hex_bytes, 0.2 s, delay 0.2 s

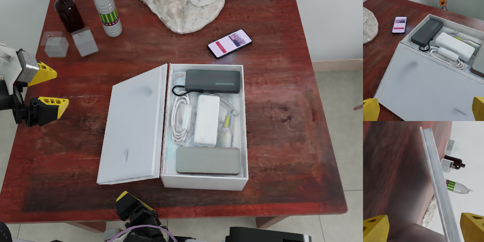R -166 777 158, -50 33 80, -36 -92 15, 59. L -283 502 332, 78 47 42, 49 -2 -87, 77. Camera 846, -4 89 45, 100 4 0

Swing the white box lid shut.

7FF7FC80780080080061D80080080080080080031A
